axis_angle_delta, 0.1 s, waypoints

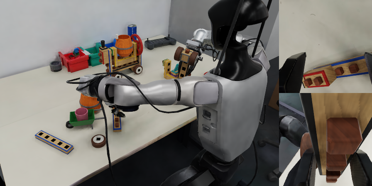R 221 -37 176, -31 78 -54, 89 44 13, 31. L 243 218 103, 9 -58 -81, -43 71 -56, 60. Camera -325 574 625, 67 -49 -57, -59 -81 0

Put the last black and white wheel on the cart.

right position: 0.1 0.0 0.0; rotation: -0.02 -0.92 0.40 0.9; gripper: 0.0
left position: 0.1 5.6 -1.2; rotation: 0.71 0.34 0.62 19.5; gripper: 6.1
